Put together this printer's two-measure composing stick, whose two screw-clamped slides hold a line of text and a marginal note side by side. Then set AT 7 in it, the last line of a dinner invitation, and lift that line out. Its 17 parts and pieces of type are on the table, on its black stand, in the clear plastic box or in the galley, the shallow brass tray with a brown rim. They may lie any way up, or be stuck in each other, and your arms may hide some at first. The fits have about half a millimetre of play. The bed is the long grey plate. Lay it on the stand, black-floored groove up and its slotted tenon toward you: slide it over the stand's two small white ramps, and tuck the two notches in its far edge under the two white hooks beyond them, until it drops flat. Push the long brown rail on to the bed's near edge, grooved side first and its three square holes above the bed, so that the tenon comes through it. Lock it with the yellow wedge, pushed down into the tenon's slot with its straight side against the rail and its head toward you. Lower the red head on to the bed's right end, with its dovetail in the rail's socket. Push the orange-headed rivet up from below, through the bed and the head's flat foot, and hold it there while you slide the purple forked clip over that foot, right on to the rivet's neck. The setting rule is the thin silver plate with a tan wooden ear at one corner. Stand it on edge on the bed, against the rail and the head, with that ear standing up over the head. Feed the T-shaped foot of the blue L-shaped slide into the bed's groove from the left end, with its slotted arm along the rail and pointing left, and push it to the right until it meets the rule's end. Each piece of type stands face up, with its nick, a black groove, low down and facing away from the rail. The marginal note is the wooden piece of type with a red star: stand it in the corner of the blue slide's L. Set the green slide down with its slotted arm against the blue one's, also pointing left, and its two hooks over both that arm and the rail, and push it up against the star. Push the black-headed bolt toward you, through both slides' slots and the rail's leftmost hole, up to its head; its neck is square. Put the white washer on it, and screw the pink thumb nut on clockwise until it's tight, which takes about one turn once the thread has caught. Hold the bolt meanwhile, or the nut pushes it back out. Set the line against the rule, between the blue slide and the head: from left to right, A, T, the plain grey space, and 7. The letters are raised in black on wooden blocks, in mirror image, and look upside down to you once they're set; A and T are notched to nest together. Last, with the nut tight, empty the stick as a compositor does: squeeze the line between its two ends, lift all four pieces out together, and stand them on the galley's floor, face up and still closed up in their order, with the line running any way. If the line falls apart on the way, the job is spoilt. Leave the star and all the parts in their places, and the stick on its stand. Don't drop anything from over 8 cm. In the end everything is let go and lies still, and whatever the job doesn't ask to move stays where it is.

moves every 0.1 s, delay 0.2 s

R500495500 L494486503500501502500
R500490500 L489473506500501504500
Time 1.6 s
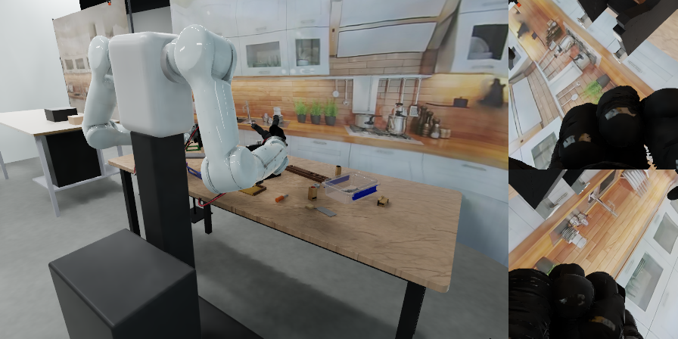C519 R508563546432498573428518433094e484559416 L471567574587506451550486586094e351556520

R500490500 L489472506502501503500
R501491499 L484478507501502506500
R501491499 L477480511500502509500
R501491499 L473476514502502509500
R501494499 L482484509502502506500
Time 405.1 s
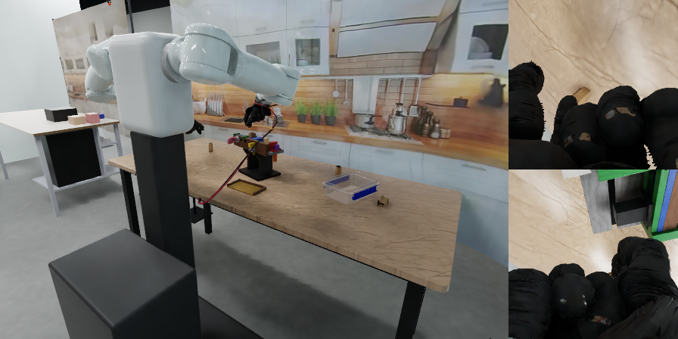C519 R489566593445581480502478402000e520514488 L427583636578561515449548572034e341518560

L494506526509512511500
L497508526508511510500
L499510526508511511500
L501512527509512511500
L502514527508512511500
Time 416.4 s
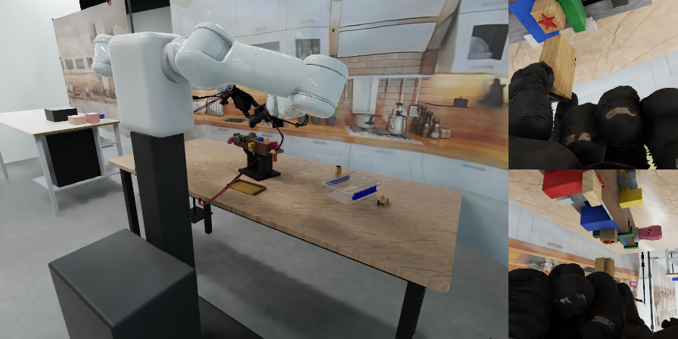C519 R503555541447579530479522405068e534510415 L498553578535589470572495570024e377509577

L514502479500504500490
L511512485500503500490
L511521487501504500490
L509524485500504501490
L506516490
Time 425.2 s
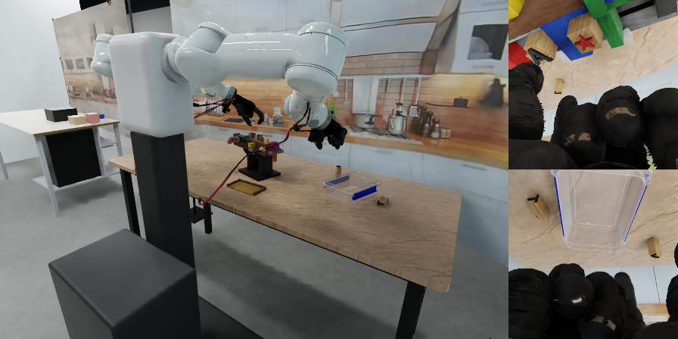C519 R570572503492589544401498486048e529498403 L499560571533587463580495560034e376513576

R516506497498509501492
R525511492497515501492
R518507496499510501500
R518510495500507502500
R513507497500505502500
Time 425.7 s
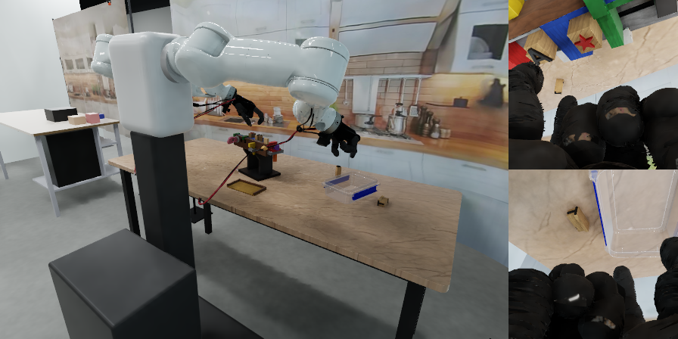C519 R581576498499591541400496508037e531503407 L499560571533587463580495560034e376513576

R505503500
R499500503
R499500502
hold
R499500502
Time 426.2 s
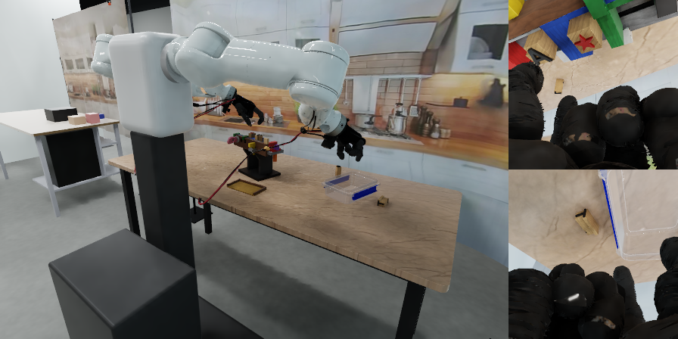C519 R585578497500591541401494512037e532505409 L499560571533587463580495560034e376513576

hold
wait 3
R511510497499505500500
R522520493499508501500
R515513495497507499500
R507506499498505499500e511480518
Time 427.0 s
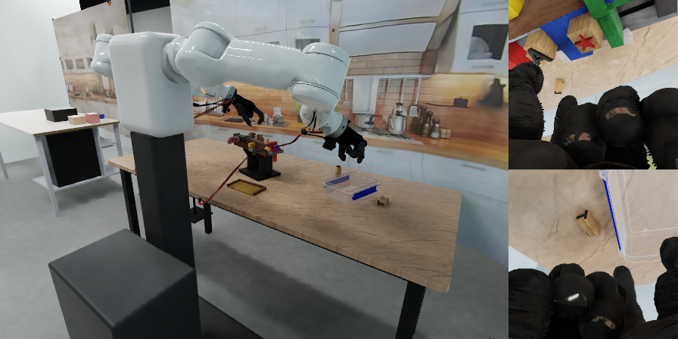C519 R589583496501592540402493518037e534504413 L499560571533587463580495560034e376513576

R515509498497510499500e519466539
R529514494495516498500e520469553
R533508492494514496500e515476546
R540506491493515494500e511486546
R535511495495516497500
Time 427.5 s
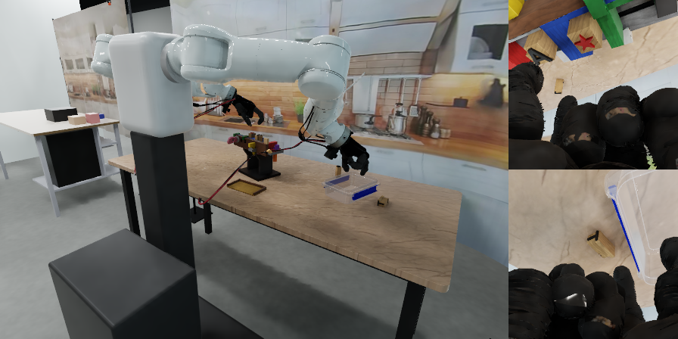C519 R593591493504594535406491534037e538501424 L499560571533587463580495560034e376513576

R518511498497509499500
R516514496496508499500
R517518494496511500500e500507533
R518516496496509499500
R512509497498505499500
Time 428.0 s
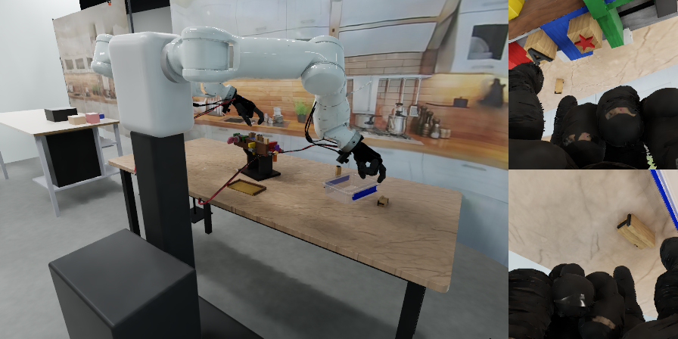C519 R605597491513596527416496555037e540500441 L499560571533587463580495560034e376513576

R508509497499504500500
R508509497499504500500e497502520
R508509499499504500500e497501522
R510504499
R507504499499502500500
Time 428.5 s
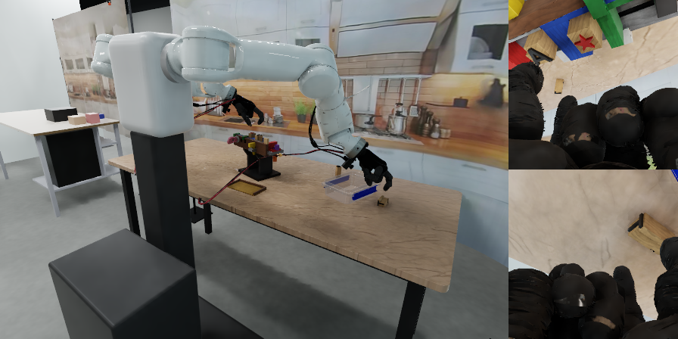C519 R610602489515596522422498562037e539503452 L499560571533587463580495560034e376513576

R505506497
R505506498499502500500
R505506497499502500500e496503516
R503506498e496500516
R504499500
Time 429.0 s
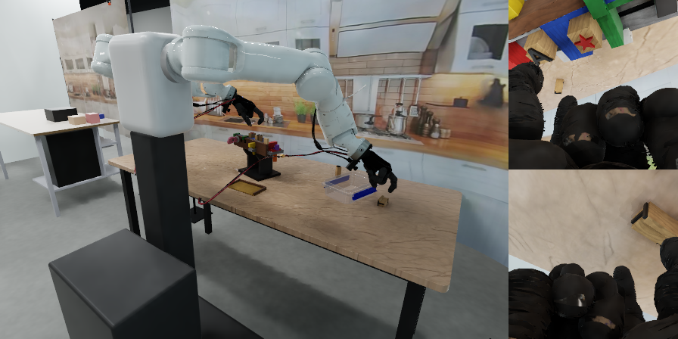C519 R613605488515597521424498565037e538505458 L499560571533587463580495560034e376513576

R502499501
hold
hold
hold
hold
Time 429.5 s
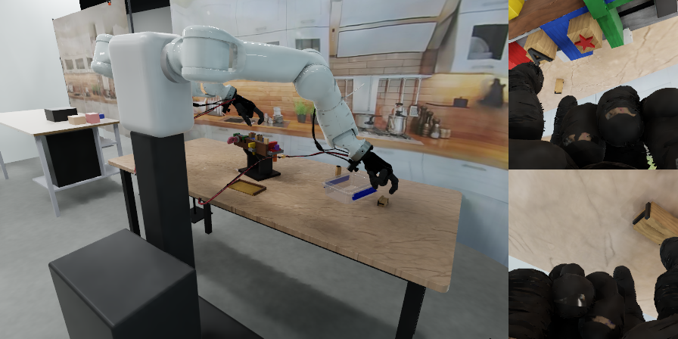C519 R614605489516597520424499565037e537506462 L499560571533587463580495560034e376513576

R501512501500501500500
R502521501
R501521501
R501517501500501500500
R502514502
R501512502
R501508501
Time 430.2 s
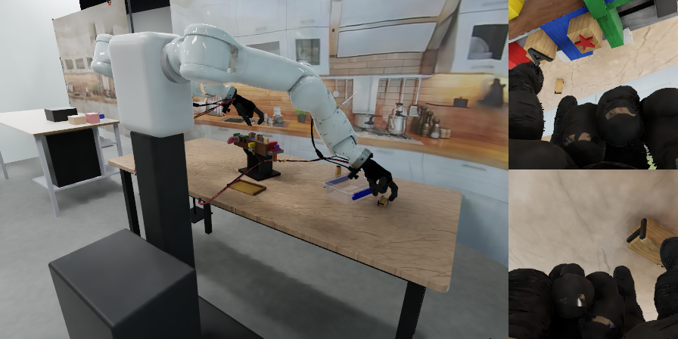C519 R615613489516597520425499566037e533514466 L499560571533587463580495560034e376513576

R501506500
R501506501
R501507501e489514510
R501505500e491510508
R503503500
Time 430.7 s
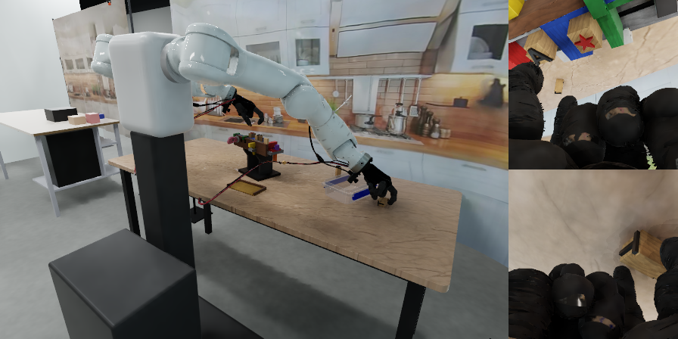C519 R615617490516596522426497567037e530520469 L499560571533587463580495560034e376513576

R502505501
R500504500499500500493
R500502499499500499493
hold
hold
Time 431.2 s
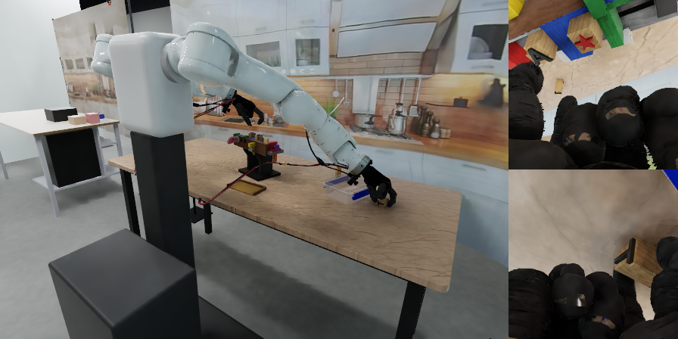C519 R616619491517597520425499566030e526525471 L499560571533587463580495560034e376513576

hold
hold
R500500499500500500493
R500500500500500500493
hold
hold
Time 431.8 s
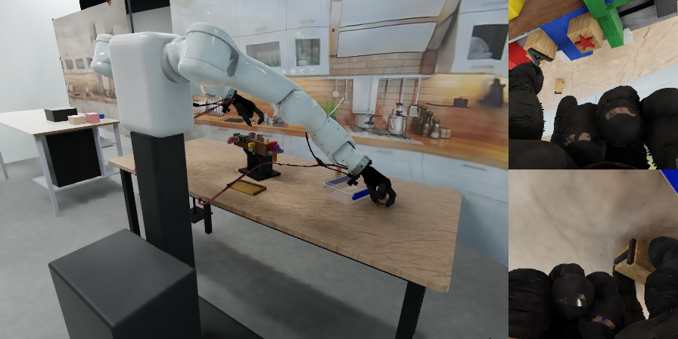C519 R616619491517597520425499566024e526525471 L499560571533587463580495560034e376513576

hold
hold
R500500500500500500480
R500500500500500500480
R500500500500500500481
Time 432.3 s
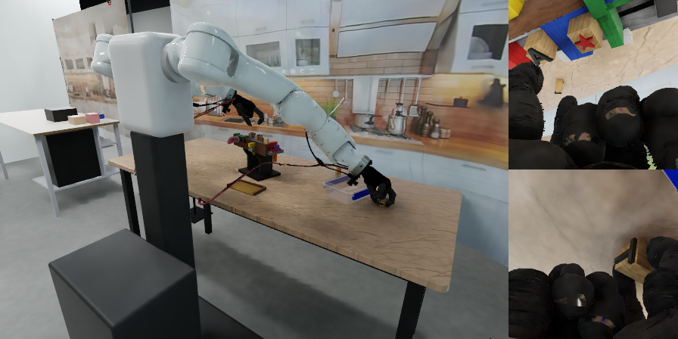C519 R616619491517597520425499566023e527524471 L499560571533587463580495560034e376513576

R500500500500500500481
R500500500500500500481
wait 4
R498490499
R496479499
R496472501
R497472501
R498483501
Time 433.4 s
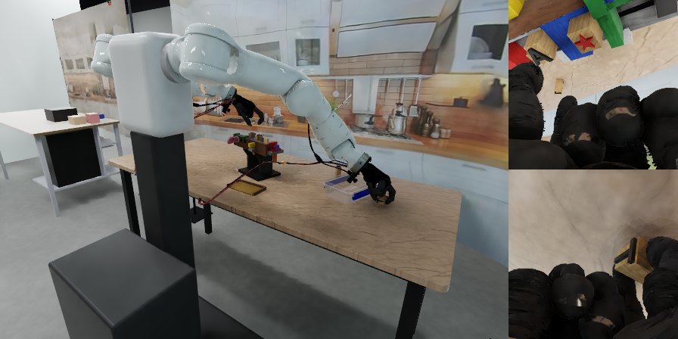C519 R615612490517597519425500566023e531516469 L499560571533587463580495560034e376513576

R500493501
hold
hold
hold
hold
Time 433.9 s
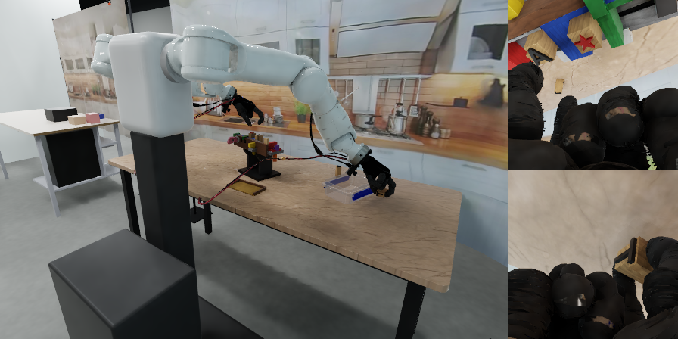C519 R614608490517597520425499566023e536507464 L499560571533587463580495560034e376513576

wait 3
R496499497501493497490
R491497493503485494490
R487498489503483494490
R488498488503484494490
R488499489503483494490
R489499489502483494490
R490500489502484494490
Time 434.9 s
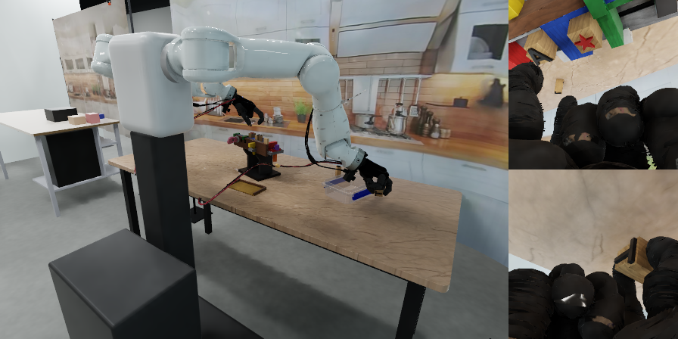C519 R610606487522592532409508541023e540500453 L499560571533587463580495560034e376513576

R491500490503484493490
R492500488502483493490
R492501488502483493490
R492500488502484493490
R491502488502484494490
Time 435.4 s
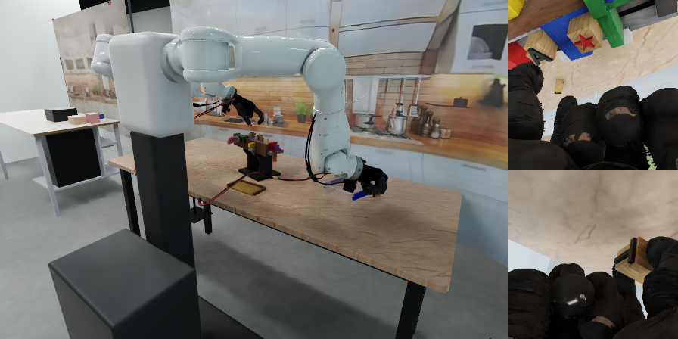C519 R606604484523586545403522508023e541500443 L499560571533587463580495560034e376513576

R492502488502484494490
R494502487501484493490
R495502488501483492490e498514488
R494502488502483492490e497516488
R495501487502484493490
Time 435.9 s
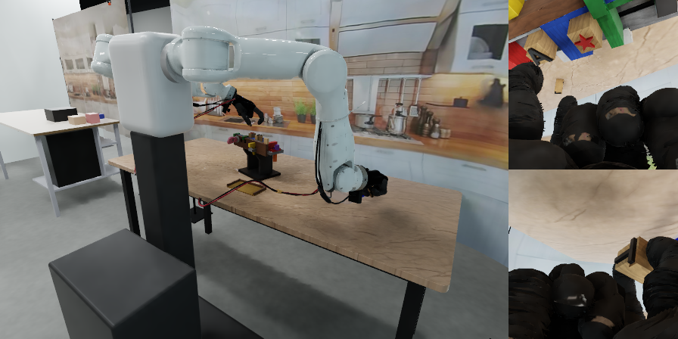C519 R602604481518581555408533480023e540503439 L499560571533587463580495560034e376513576

R495502489502483493490
R495502490502483492490
R493503491501483493490
R493503492501483493490e491526490
R494502493501482492490e488530488
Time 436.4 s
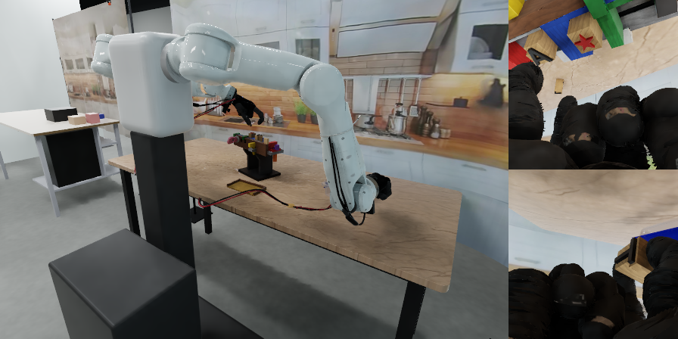C519 R599602477510575565423547457023e537514435 L499560571533587463580495560034e376513576

R496501489502484492490
R494503491501484492490
R491505493492493492490
R496500489486505491490
R496493494486507493490
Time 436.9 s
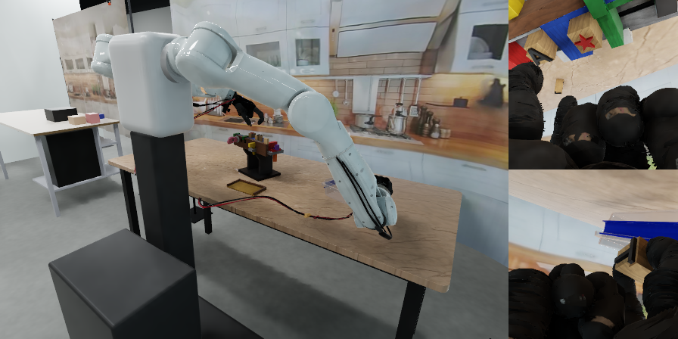C519 R595604473506579562446555436023e533520428 L499560571533587463580495560034e376513576

R496491498487507492490e506457473
R495492498487507492490e500465469
R497490498488508492490
R495492499487507492490
R494493497486507492490
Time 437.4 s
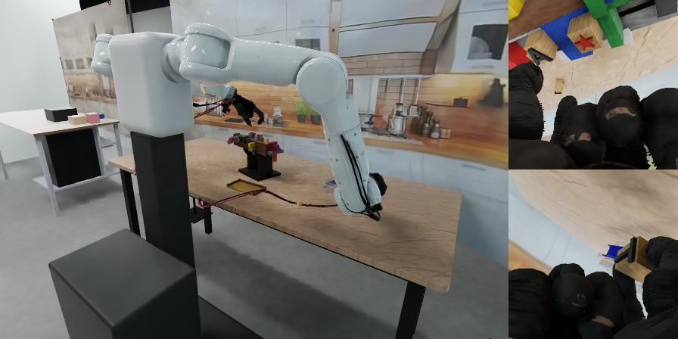C519 R593602470524589538446545429023e536504419 L499560571533587463580495560034e376513576

R493494498486506492490
R493494498486506492490
R493495498486506492490
R492495499486506492490
R491497500485505492490e506490516
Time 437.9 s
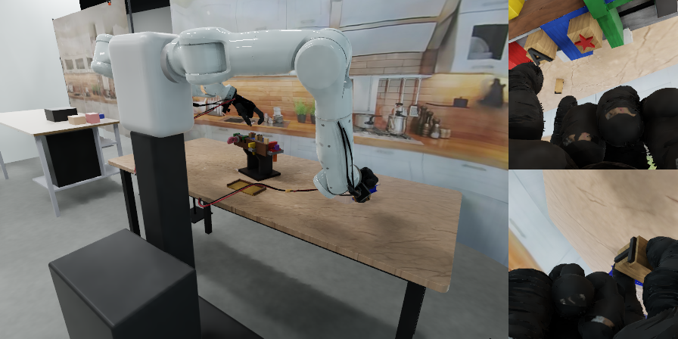C519 R590600467542591508443533425023e535495414 L499560571533587463580495560034e376513576

R490498500484505492490e507493519
R490499498484506492490
R488500499484504492490
R489500496485507492490
R488501496484508492490
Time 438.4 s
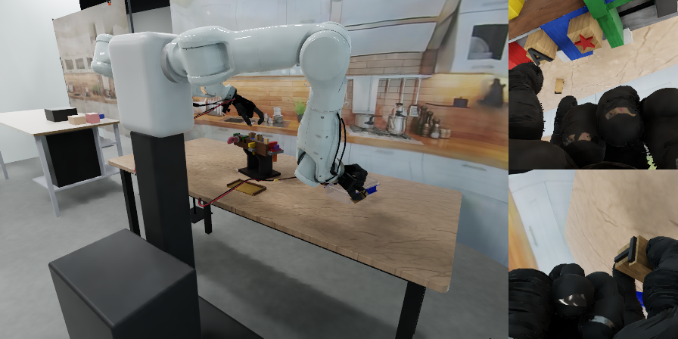C519 R587598466555580478440520423023e538493421 L499560571533587463580495560034e376513576

R486502501484506492490
R486504504484505492490e507512538
R488506507484505493490
R490507510484504493490
R493507513483504492490
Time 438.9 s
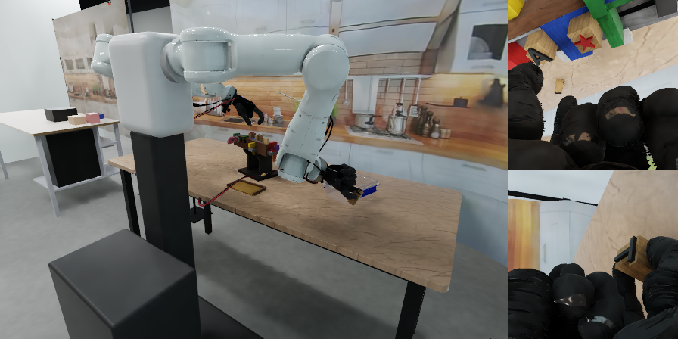C519 R582598465561560448431509428023e540500434 L499560571533587463580495560034e376513576

R493508514483504491490e494529532
R494510514484504491490e491534525
R494514506486506493490
R495510506491503496490
R497508504496500498490
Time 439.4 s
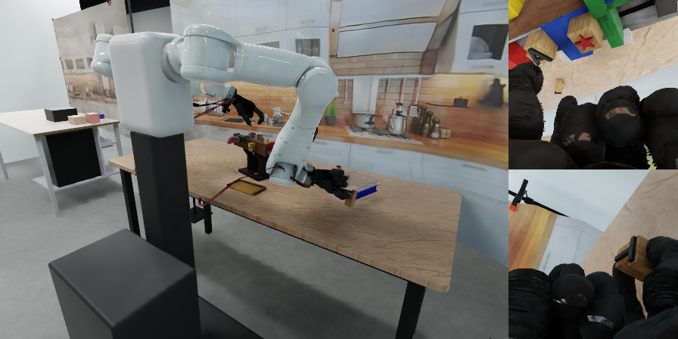C519 R579602470562532428424499435023e538510452 L499560571533587463580495560034e376513576

R499508500498500498490
R499508500498501499490
R499508500e497511498
R500508501498500499490e497511497
R500508498
